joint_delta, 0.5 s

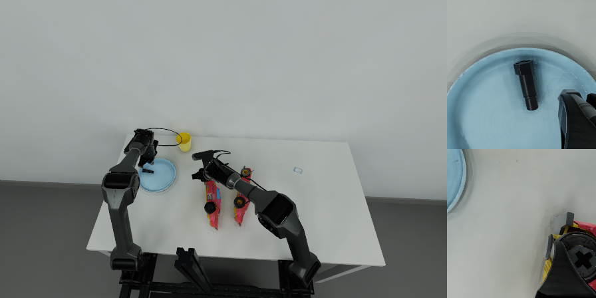R joints 50 120 -96 -14 49 37, 359 56 120, 41 17 -90, 31 -95 -3, 29. L joints 1 124 -96 11 61 -75, 452 347 67, 10 17 -98, 95 -32 4, 14. Camera -134 -39 1023, 57 3 -82, 5 -100 -1

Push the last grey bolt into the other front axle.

R484455482588559466509 L532321681285443593486
